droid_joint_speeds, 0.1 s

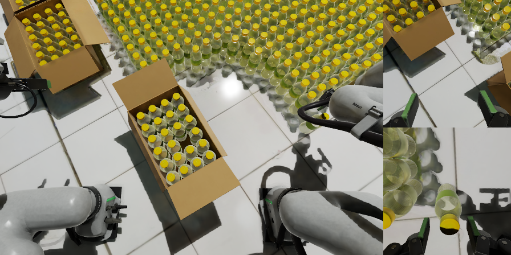R joints 1 -24 -26 -160 -16 137 51, 332 -531 174, -1 -1 -100, -87 -49 1, 59. L joints 5 -63 7 -161 2 127 10, 349 446 403, 48 1 -88, 1 -100 0, 91. Camera 59 -45 929, 28 4 -96, 1 -100 -4

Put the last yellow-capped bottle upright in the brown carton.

[0.00, 0.01, 0.00, -0.02, 0.00, 0.03, 0.01, 0.34, 0.00, 0.00, 0.00, 0.00, 0.00, 0.00, 0.00, 0.00]
